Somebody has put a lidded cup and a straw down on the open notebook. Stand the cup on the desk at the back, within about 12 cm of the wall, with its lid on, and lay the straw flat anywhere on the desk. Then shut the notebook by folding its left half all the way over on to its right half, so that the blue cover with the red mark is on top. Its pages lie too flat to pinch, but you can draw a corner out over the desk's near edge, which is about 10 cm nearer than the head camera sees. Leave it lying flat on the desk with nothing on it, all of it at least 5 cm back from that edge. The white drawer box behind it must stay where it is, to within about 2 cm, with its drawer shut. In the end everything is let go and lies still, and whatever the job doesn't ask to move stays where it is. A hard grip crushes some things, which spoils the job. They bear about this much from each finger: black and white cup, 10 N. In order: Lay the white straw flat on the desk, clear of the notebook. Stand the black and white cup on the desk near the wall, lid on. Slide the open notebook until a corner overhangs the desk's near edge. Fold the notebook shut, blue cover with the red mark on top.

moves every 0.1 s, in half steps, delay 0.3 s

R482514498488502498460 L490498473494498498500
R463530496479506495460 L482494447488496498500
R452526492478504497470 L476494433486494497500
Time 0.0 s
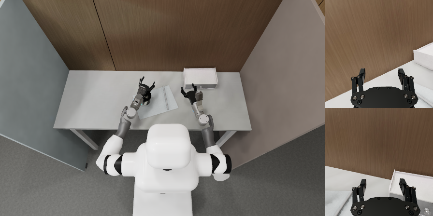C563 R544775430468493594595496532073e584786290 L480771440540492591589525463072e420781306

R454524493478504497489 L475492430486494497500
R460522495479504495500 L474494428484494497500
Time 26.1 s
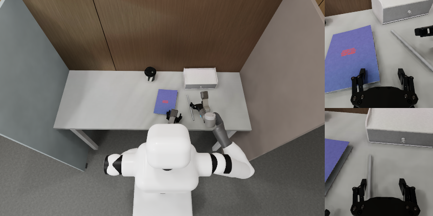C563 R562797410488561578599500514071e612770291 L525807395528541587595502469072e436787300

L499512496
L499498496
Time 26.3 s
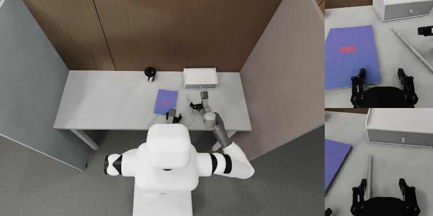C563 R562797410488561578599500514071e612770291 L525810395528542586595497470072e436788299

L499484496
L489456490
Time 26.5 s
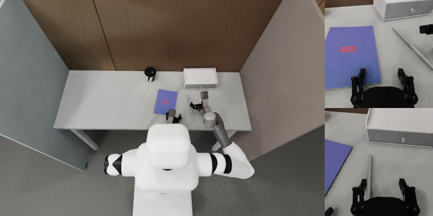C563 R562797410488561578599500514071e612770291 L525810395528542586595497470072e436788299

L480436485
L473434480
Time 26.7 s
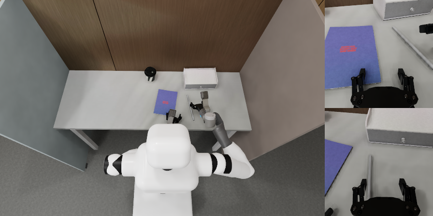C563 R562797410488561578599500514071e612770291 L525810395528543586595498470072e436788299

L469442479
L481468487
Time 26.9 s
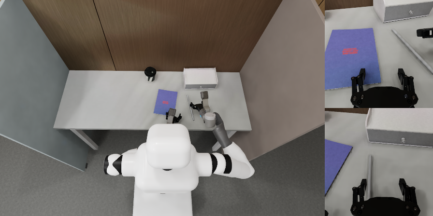C563 R562797410488561578599500514071e612770291 L524805394528543586595498470072e435787299

L493490496
L497504497
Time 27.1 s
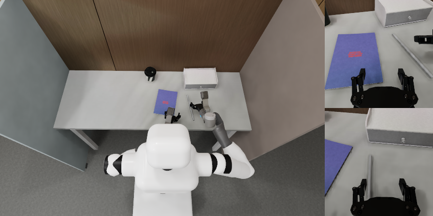C563 R562797410488561578599500514071e612770291 L521798392528543586595498470072e433787298

L497504497
L499504497
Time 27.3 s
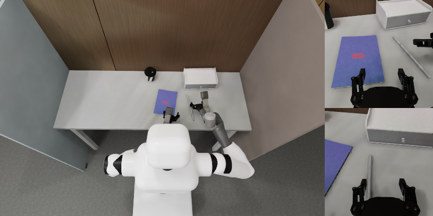C563 R562797410488561578599500514071e612770291 L520795391528542586595497470072e432787297

L498504499
hold
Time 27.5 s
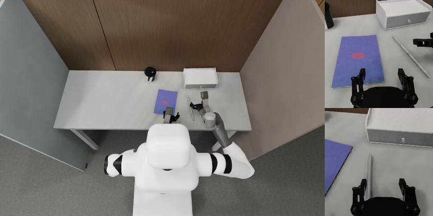C563 R562797410488561578599500514071e612770291 L520795391528542586595497470072e432787297

hold
hold
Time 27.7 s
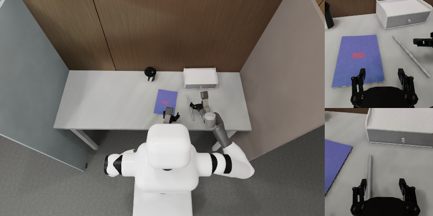C563 R562797410488561578599500514071e612770291 L519795391528543586595497470072e432787297

hold
hold
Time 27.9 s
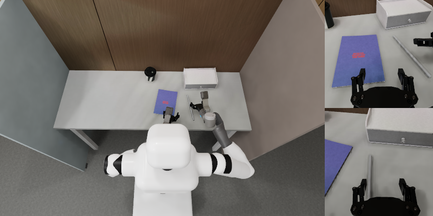C563 R562797410488561578599500514071e612770291 L519795391528543586595497470072e432787297

hold
hold
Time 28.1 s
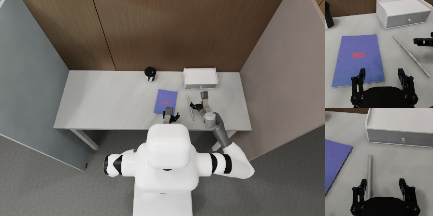C563 R562797410488561578599500514071e612770291 L519795391528543586595497470072e432787297

hold
hold
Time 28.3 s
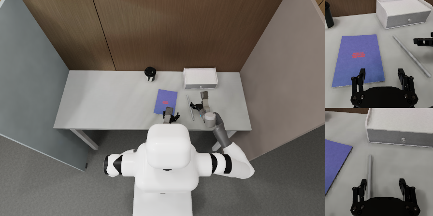C563 R562797410488561578599500514071e612770291 L519795391528543586595497470072e432787297

hold
hold
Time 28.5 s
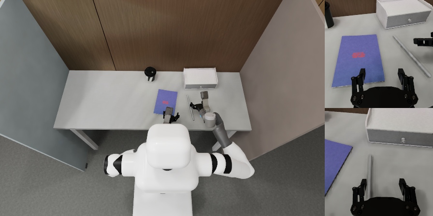C563 R562797410488561578599500514071e612770291 L519795391528543586595497470072e432787297

done
